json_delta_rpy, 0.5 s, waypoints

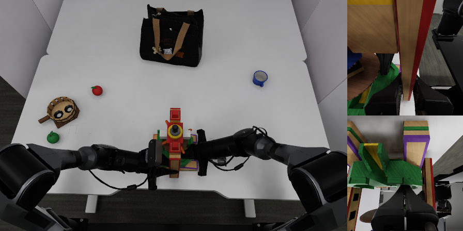R 229 -37 86, 0 77 -64, -100 0 -1, 0. L 182 -6 100, 0 -87 -50, -100 -3 5, 15. Camera -3 -9 848, 44 1 -90, 3 -100 0

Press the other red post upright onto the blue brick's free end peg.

{"right": {"position": {"x": -3.2, "y": -13.7, "z": -26.4}, "rotation": {"roll": -4.8, "pitch": 1.1, "yaw": -0.8}}, "left": {"position": {"x": 8.5, "y": -0.1, "z": 1.7}, "rotation": {"roll": -0.5, "pitch": -1.9, "yaw": 0.8}, "grip": 0.00}}
